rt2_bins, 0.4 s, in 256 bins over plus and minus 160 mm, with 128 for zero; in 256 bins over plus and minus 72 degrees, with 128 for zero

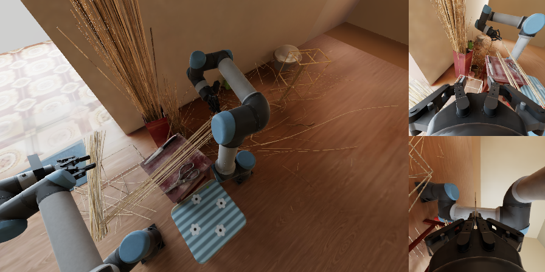R 236 -316 443, -96 8 -27, -27 3 96, 3. L 358 311 452, 12 -88 -46, -96 -22 17, 55. Camera -143 65 1075, 42 -31 -85, -60 -80 0

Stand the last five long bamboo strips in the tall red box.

0 152 122 196 123 83 138 254 128 128 128 128 128 128 90
